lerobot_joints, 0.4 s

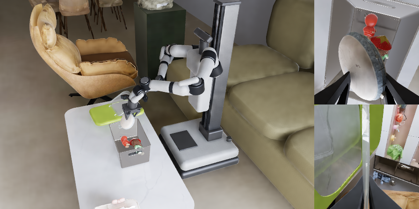R joints -5 74 -52 -140 -40 59 2, 409 -234 151, 88 -11 -46, 47 4 88, 5. L joints -65 42 -59 -97 6 53 -62, 525 134 257, 15 -14 -98, -97 -21 -12, 43. Camera 870 1480 1294, -30 -77 -56, -93 36 0
{"right_j1.pos": -5.2, "right_j2.pos": 73.7, "right_j3.pos": -52.5, "right_j4.pos": -140.4, "right_j5.pos": -40.2, "right_j6.pos": 58.9, "right_j7.pos": 2.3, "right_grip.pos": 6, "left_j1.pos": -64.9, "left_j2.pos": 41.9, "left_j3.pos": -58.7, "left_j4.pos": -97.3, "left_j5.pos": 5.8, "left_j6.pos": 52.5, "left_j7.pos": -62.2, "left_grip.pos": 47}

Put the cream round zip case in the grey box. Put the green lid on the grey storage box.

{"right_j1.pos": -7.0, "right_j2.pos": 73.4, "right_j3.pos": -54.3, "right_j4.pos": -139.6, "right_j5.pos": -38.7, "right_j6.pos": 58.9, "right_j7.pos": 3.6, "right_grip.pos": 0, "left_j1.pos": -56.9, "left_j2.pos": 31.3, "left_j3.pos": -55.2, "left_j4.pos": -81.6, "left_j5.pos": 0.1, "left_j6.pos": 45.8, "left_j7.pos": -60.4, "left_grip.pos": 0}
